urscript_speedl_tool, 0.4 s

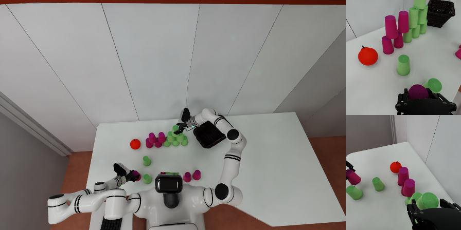R 2 1172 642, -58 80 17, 28 0 96, 61. L -283 1307 373, 36 80 48, 80 -1 -60, 45. Camera 1431, -2 84 54, 100 2 0

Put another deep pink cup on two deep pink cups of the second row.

speedl(in_tool([-0.051, -0.039, -0.055, -0.01, 0.02, 0.02]), a=5) # right
rq_move(0) # right
speedl(in_tool([0.111, -0.034, -0.052, -0.03, 0.01, 0.01]), a=5) # left
rq_move(115) # left
